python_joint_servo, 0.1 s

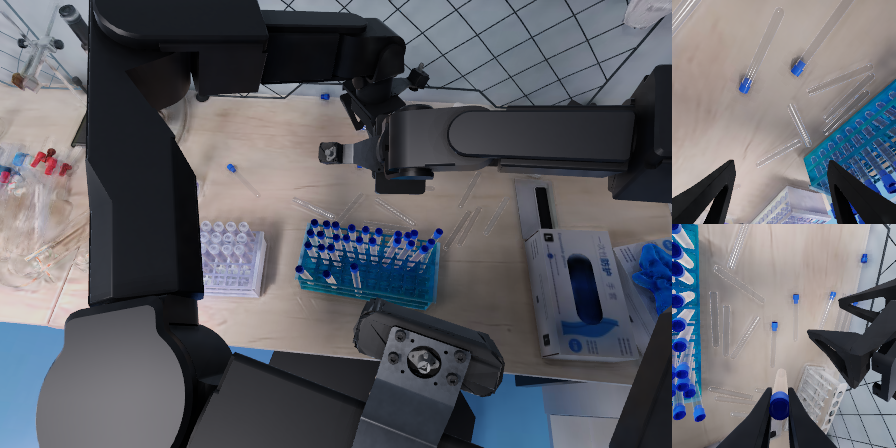R joints -104 9 102 -107 -72 5 68, 494 86 226, 40 21 -89, 85 27 45, 11. L joints 99 -29 -115 82 112 5 -78, 593 147 148, -19 -2 -98, -65 -74 14, 65. Torso joints 120. Base. Camera 160 35 722, 39 17 -91, 33 -94 -4
right.servo_j([-1.821, 0.155, 1.781, -1.871, -1.261, 0.081, 1.192])
right.gripper.move(0.011)
left.servo_j([1.735, -0.501, -2.000, 1.425, 1.953, 0.087, -1.366])
left.gripper.move(0.065)
torso.move(0.120)
base.move(0.000, 0.000, 0.000)

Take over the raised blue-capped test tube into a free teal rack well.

right.servo_j([-1.818, 0.185, 1.753, -1.920, -1.308, 0.061, 1.190])
right.gripper.move(0.000)
left.servo_j([1.748, -0.578, -2.020, 1.488, 1.889, -0.005, -1.344])
left.gripper.move(0.066)
